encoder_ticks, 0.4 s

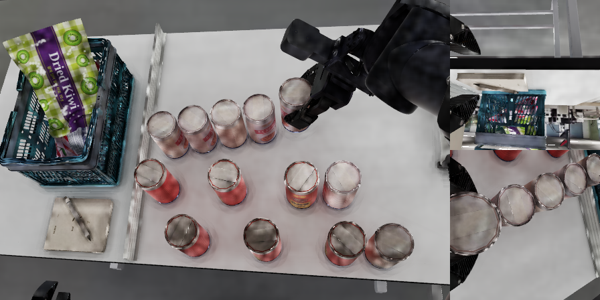R joints 94 -144 -50 -59 -67 1 38, 550 -216 116, 15 50 -85, 95 -31 -2, 64. L joints 43 35 -29 -94 126 -24 -44, 183 289 32, 95 -4 -31, 31 -2 95, 54. Camera 145 -206 866, 38 16 -91, 3 -99 -16
3113,406,1480,1382,1283,2063,2477,64,2535,2447,1721,981,3478,1774,1544,54

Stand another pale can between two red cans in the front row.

2953,486,1492,1210,1284,2159,2483,48,2535,2447,1721,981,3478,1774,1544,55
